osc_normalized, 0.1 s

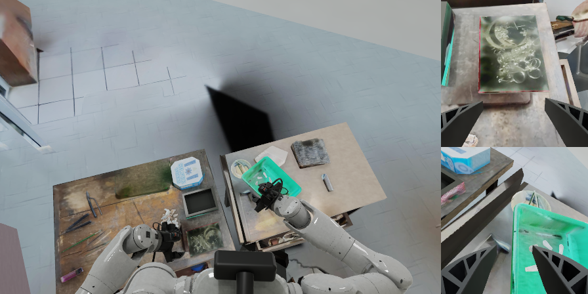R 418 -106 101, 57 42 -71, 74 -64 22, 41. L 197 205 57, 13 -48 -87, -96 -27 0, 79. Camera -2 55 1241, 48 1 -88, 5 -100 2

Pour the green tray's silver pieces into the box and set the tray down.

[0.002, -0.015, 0.000, 0.006, 0.003, -0.022, 0.06, 0.000, 0.000, 0.000, 0.000, 0.000, 0.000, -0.74]
